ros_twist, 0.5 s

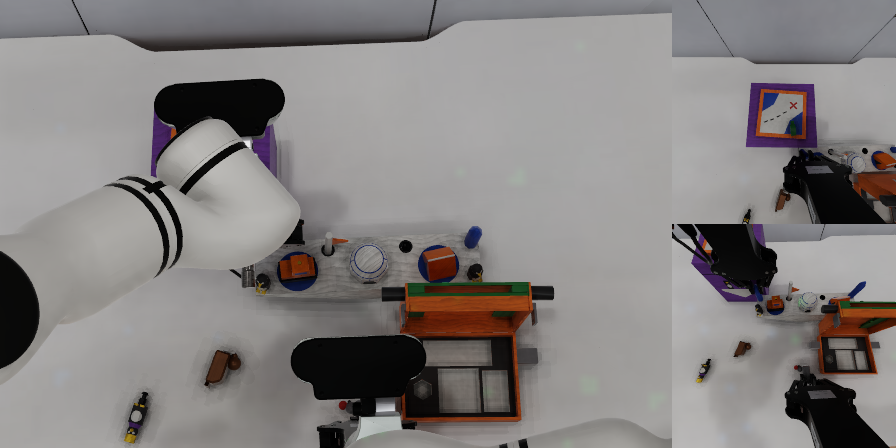R 246 44 43, 26 0 -97, -2 -100 0, 14. L 428 133 78, 17 0 -98, -3 -100 0, 13. Camera 162 78 931, 31 -2 -95, -8 -100 0

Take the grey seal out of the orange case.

right_twist: {linear: {x: -0.001, y: 0.016, z: -0.020}, angular: {x: 0.00, y: 0.00, z: -0.01}}
right_gripper: {position: 0.000}
left_twist: {linear: {x: 0.001, y: 0.002, z: 0.000}, angular: {x: 0.00, y: 0.00, z: 0.01}}
left_gripper: {position: 0.000}
